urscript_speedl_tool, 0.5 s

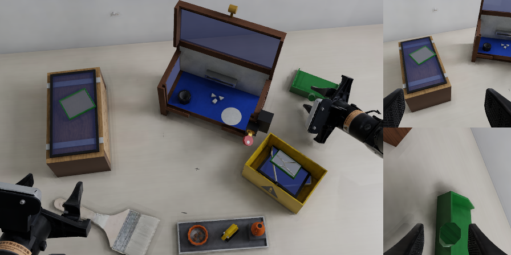R 294 908 532, -43 52 74, 31 -69 66, 42. L -223 668 227, 13 47 87, 99 3 -17, 77. Camera 950, 0 89 45, 100 0 0

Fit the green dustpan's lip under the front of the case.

speedl(in_tool([0.000, 0.001, 0.001, 0.00, 0.00, 0.00]), a=5) # right
rq_move(147) # right
speedl(in_tool([0.000, 0.000, 0.000, 0.00, 0.00, 0.00]), a=5) # left
rq_move(57) # left
